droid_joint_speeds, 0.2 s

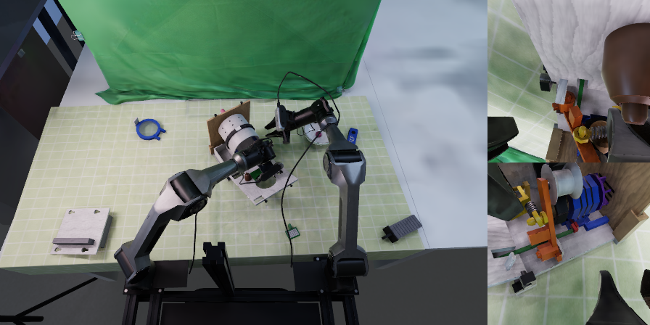R joints 1 141 -114 50 64 -115, 498 -105 57, 7 76 -65, 98 7 19, 28. L joints -54 131 -111 30 64 81, 387 -38 50, 45 13 -88, -55 82 -16, 7. Camera -136 -10 934, 49 0 -87, 1 -100 0

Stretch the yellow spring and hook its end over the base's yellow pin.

[0.00, 0.00, 0.00, 0.00, 0.00, 0.00, 0.72, 0.00, -0.01, 0.00, 0.00, 0.01, 0.01, 0.99]
